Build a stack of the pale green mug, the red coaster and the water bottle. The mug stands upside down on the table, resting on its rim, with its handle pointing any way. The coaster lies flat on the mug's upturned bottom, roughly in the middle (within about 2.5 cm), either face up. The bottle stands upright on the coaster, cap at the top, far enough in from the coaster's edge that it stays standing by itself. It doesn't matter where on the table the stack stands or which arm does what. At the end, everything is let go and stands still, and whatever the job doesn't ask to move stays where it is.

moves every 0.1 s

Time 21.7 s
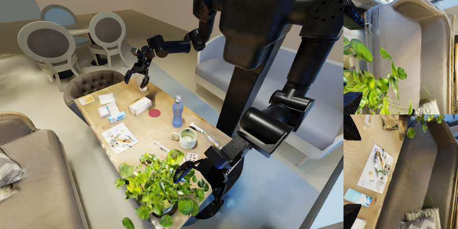C544 R438630441465558426409499542106e543581509 L508629284430557456445497583105e615592364

L504496507500503499464
L508492515499507498464
L510488521499509498469
L512488524499511497482e530495486
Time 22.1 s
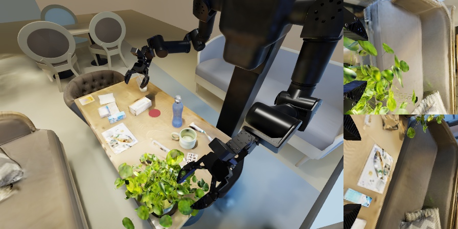C544 R438630441465558426409499542106e543581509 L511626289428558461451499587074e620592363

L512487524498511497500e531493483
L514488522498511497500
L512488526499511497500
L513487525498511497500
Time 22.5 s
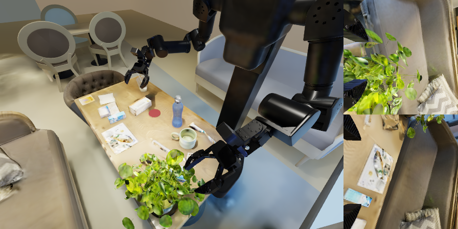C544 R438630441465558426409499542106e543581509 L517620300425561473468503595070e632588356

L512487526499511498500
L513489525499511497500
L513491526499511496500
L512492527498512496500
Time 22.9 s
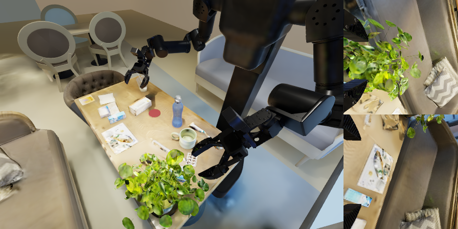C544 R438630441465558426409499542106e543581509 L522615310425564484484506598070e640585352

L510496530499512496500
L510499530499512496500
L509503531499512495500
L508507531499512495500
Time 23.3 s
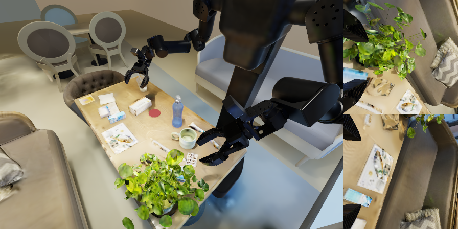C544 R438630441465558426409499542106e543581509 L526616322427568495501508600070e646580348

L505510531500512495500
L503512529499511495500
L502514527499510495500
L501516527499510495500
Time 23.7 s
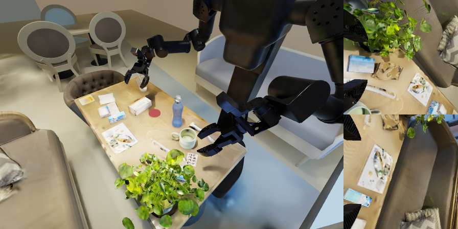C544 R438630441465558426409499542106e543581509 L527621333433574505516508598070e646578343

L500518525499509495500
L500520524500508495500
L499521523500508495500
L498522522499508495500
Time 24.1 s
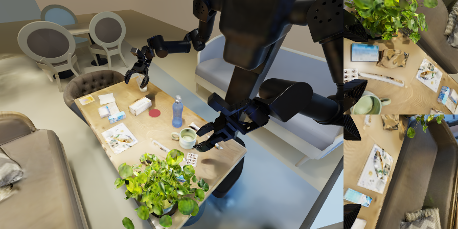C544 R438630441465558426409499542106e543581509 L526629343439578512528507596070e643577341

L498523521499507495500
L498523521500507495500
L497523521500507495500
L497523520500507496500
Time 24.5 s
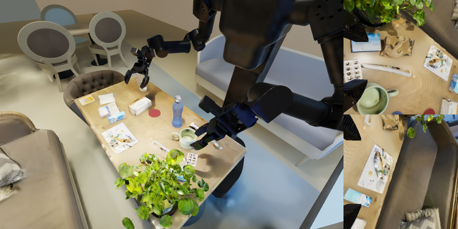C544 R438630441465558426409499542106e543581509 L525638351446582517538506592070e638578339

L497523521500507496500
L497523520499506495500
L496522521499506495500
L497523521500507495500
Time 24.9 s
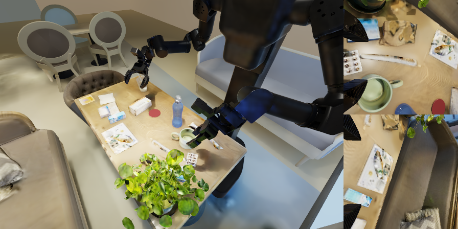C544 R438630441465558426409499542106e543581509 L524648359453586521546504589070e631579339

L498524520500507495500
L498522518499506496500
L499513512500504497500
L499511510500503498500
